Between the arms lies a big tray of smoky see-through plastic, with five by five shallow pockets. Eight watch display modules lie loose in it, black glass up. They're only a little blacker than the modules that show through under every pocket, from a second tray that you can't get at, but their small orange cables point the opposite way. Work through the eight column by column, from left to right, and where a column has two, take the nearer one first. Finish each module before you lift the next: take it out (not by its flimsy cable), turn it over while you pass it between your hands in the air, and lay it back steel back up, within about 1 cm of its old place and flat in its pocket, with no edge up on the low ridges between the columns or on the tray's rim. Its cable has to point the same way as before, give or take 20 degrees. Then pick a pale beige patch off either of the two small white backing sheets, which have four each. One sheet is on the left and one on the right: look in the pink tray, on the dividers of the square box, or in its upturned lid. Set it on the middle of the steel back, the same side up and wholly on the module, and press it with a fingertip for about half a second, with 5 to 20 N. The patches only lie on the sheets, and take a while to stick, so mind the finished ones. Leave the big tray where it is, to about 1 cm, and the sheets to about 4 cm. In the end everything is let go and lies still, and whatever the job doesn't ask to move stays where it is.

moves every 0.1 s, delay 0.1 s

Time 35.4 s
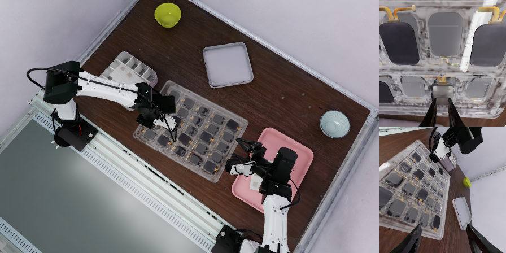C574 R539755307437542566516425564064 L465788340502600501451502413016

L502496498
L499498498
L498498499
L498499499
L498499499
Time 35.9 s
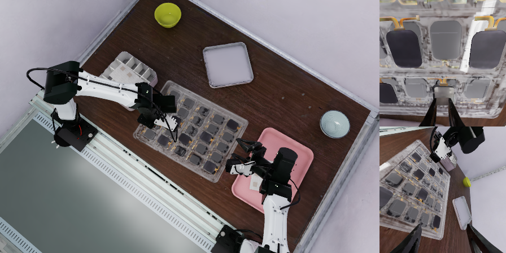C574 R539755307438542566516425564064 L466788340504600500450502414016

L498499499
L498499500
L498499500
L498500500
L497501500
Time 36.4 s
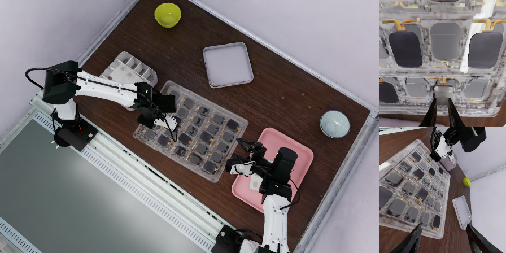C574 R539755307438542566516425564064 L466787340504600500450502414016

L498501500
L498501500
L498501500
hold
hold
L499503502
L498505503500499501500
L498506503500499502500
L498507503
L498507503
L498507503
L498507502
L498507502
L498507502
L498507502
L498507502
L498506502
L498504502
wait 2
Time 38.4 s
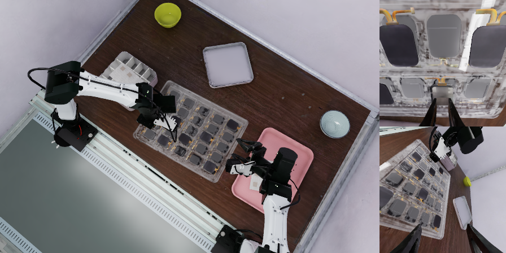C574 R539755307438543566517425564064 L465789340502600500450501413016

L502499500
L502499500
hold
hold
L501499500500500500514
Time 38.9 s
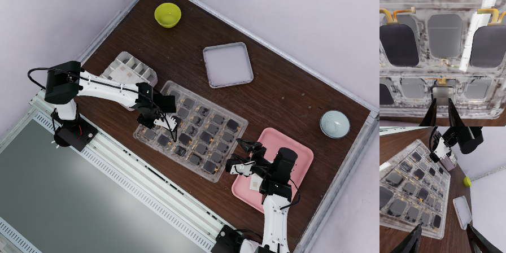C574 R539755307438543566517425564064 L465789340502600500450501413016

L501500500500500500507
L501499500500500500505
hold
hold
hold
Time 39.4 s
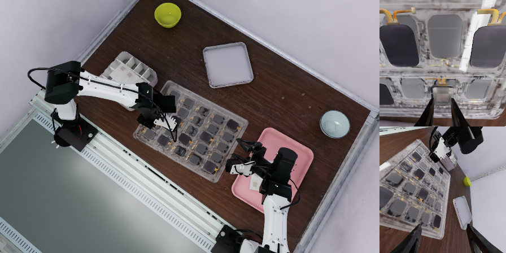C574 R539755307438543566517425564064 L465789340502600500450501413024

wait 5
L501499500500500500482
L501499500500500500482
L501499500500500500490
hold
hold
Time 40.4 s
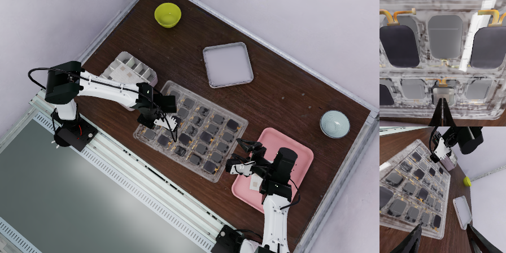C574 R539755307438543566517425564064 L465789340502600500450501413002

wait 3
L498503500500500501500
L496505500500500502500
L495508500500500503500
L493509500500500504500
L493509500500500504500
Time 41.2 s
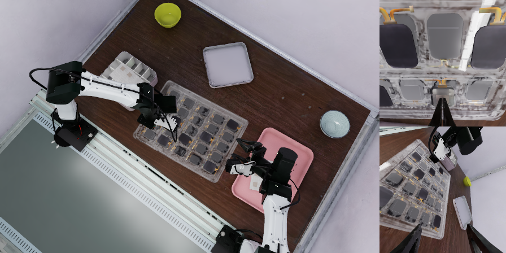C574 R539755307438543566517425564064 L465790340501600500450500413002

L492509500500500504500
L490511500500500505500
L490511499500500505500
L488513499500500506500
L486515499500500506500
L484517499500500507500
L482519499500500508500
L480521499500500509500
L478523499500500510500
L476525499500500511500
L474527499500500512500
L472529499500500513500
L500500500500500500500
hold
L500500500
hold
L503488500500500496500
L507475500500500491500
L509465500500500487500
L511456500500500484500
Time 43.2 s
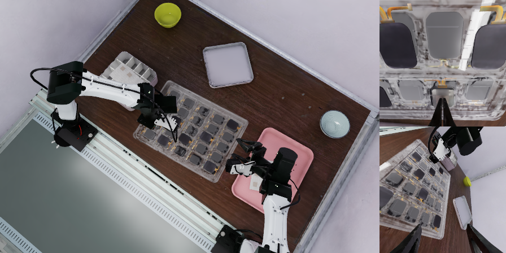C574 R539755307438543566517425564064 L465789340501600500450500413002

L511465505500500485500
L509480510499500489500
L512494522496500489500
L516500531495501487500
L520503537493502484500
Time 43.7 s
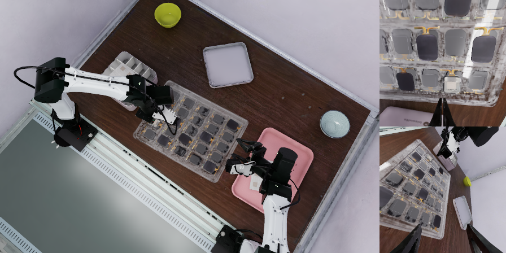C574 R539755307438543566517425564064 L468780344515599498452505412002

L519505534494503484500
L519505527494504485500
L516505515495505488500
L513509510495505491540
L510511507496505493540
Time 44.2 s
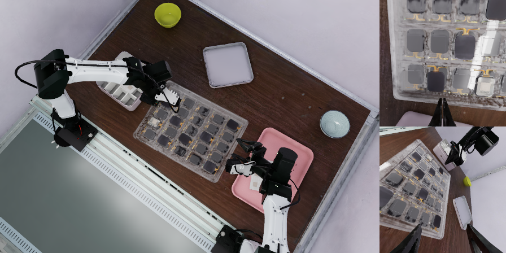C574 R539755307438543566517425564064 L474780358528596492455506411008

L508512508496504494534
L507511508496503494509
L506508505497502495506
L505509502497502496500
L503510499498502497500
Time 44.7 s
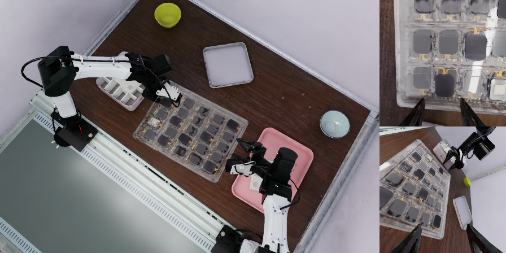C574 R539755307438543566517425564064 L476783362532594488453504412049

L502512499498502498500
L501513500498501499500
L500512499
L500509498
L501506498
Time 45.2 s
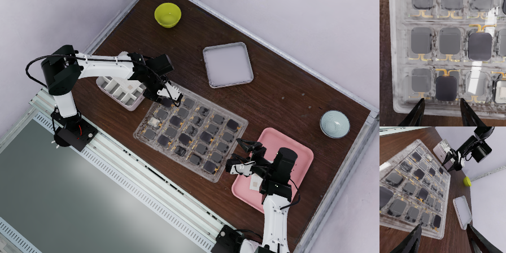C574 R539755307438543566517425564064 L476786363531594486453503412049

L501504498
L501504497
L501504497
L500504498
L500503498
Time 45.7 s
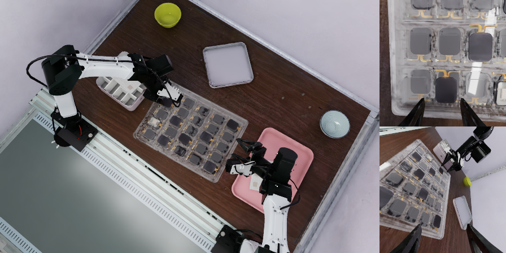C574 R539755307438543566517425564064 L476786362532594485453502412049

hold
hold
hold
hold
hold
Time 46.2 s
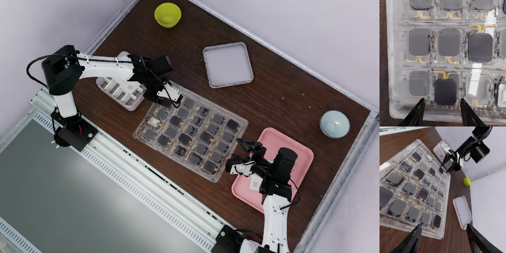C574 R539755307438543566517425564064 L477787362533593485452503412049

hold
L499503499499501501500
L498506498499501502500
L498508497499501503500
L498509497499500503500
L498509497499500503500
L498509497499500503500
L498508497499500503500
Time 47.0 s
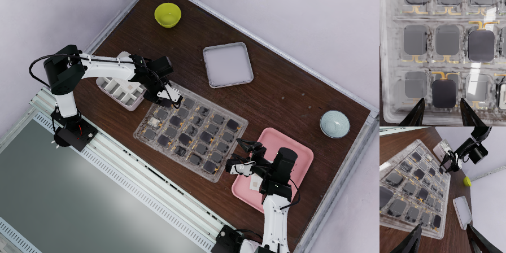C574 R539755307438543566517425564064 L476789362531594484452501412049

L498507498
L499504498
L499503499
L499502498
L499502499
L499502499
L499502499
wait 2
L500501499500500501476
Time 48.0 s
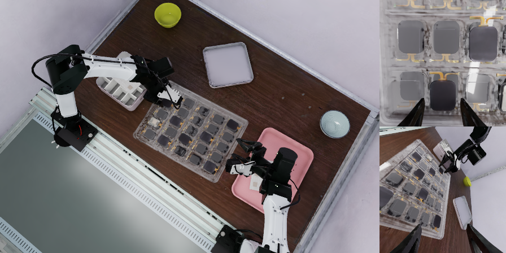C574 R539755307438543566517425564064 L476791362529594483452500412049

L500501499500500501476
L500501500500500501484
L500501501500500501493
L500501501500500501493
L500501501500500501493
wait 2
L501496501501500499490
L502491502501500498490
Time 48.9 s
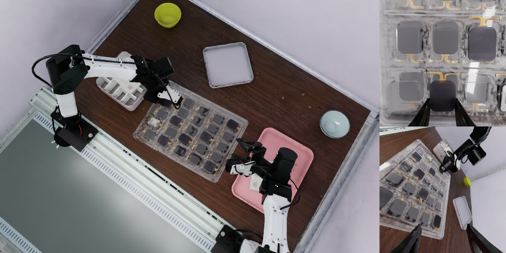C574 R539755307438543566517425564064 L476791361529594483452499412033

L505479503502499494490
L507468504502498491504
L511458502500497489500
L514449500496495487490
L516451495489493489490
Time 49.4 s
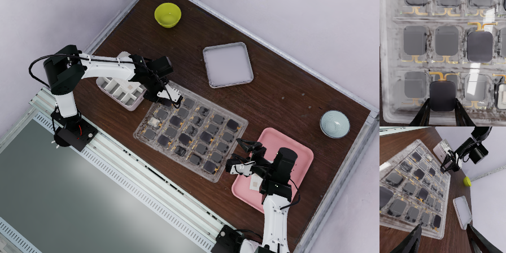C574 R539755307438543566517425564064 L476787361532593483452501412033

L518456491483491491490
L518461487478489493504
L515466486475488495500
L514470484472488497490
L514472483471488498490
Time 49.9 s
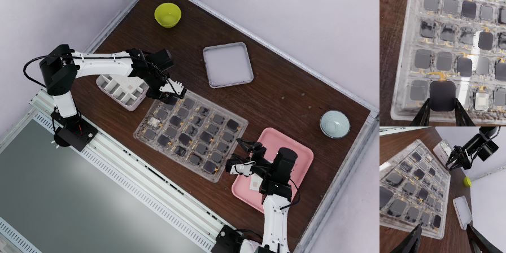C574 R539755307438543566517425564064 L482776357540586469462485409033

L514474483470488498490
L514472482470488498504
L515470483470488497500
L517469484470488497490
R497500502502499499500 L518468484470489496490
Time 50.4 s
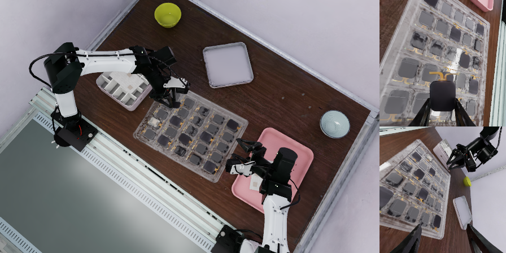C574 R539755307438543566517425564064 L485773351543576451475458413033

R494499504503497499500 L520467486471488495490
R489498509508495499500 L521466486471489494504
R484498514512492499500 L521466485471489494500
R479497519517490499500 L518469484470489495490
R475494522521488500500 L516472483470490496490
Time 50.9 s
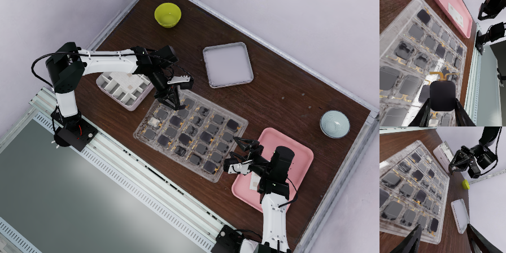C574 R536756309436540565513422561064 L490767346551558437488432428033

R473489525524487500500 L516470484471490495490
R473485526526486500500 L517466484471490493504
R473483526528486500500 L518463483472491492500
R473481525529486500500 L518458484473491491490
R473480525529486500500 L520452485474491490490
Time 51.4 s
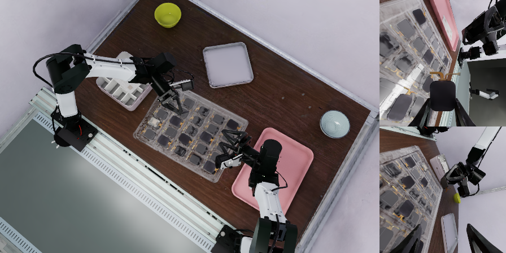C574 R527757317426526562505410544064 L494767340560539430503411454033

R473477526530486499500 L519450486474491489490
R473474528531487499500 L518450487474490489490
R473472528531487499500 L517452488474490489504
R473475524528489500492 L515458489476490490500
R475478521523491500492 L514462493479490491490
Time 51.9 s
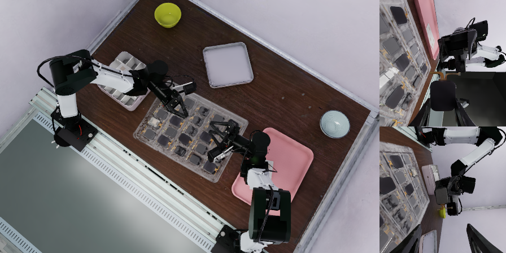C574 R517756325416510554500402518063 L499759334569516429507401485033

R482481515518494500494 L511465498485491491490
R485483513513496500500 L508467503492493491490
R487486512509498500500 L504473505496494491504
R487490512506499500500 L502479505499496492500
R488493511505500500500 L501483504500496493490
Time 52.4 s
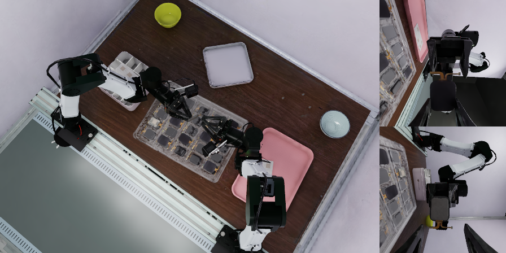C574 R510752330412503548499400503056 L502754331573503432506400501033

R490494511504501500500 L501485504501497494490
R492495512503502501500 L500487503501497494490
R492494513503503501500 L500489503501498495504
R492494514503503501500 L500491502501499496500
R494494513503503500500 L500492501501499497490
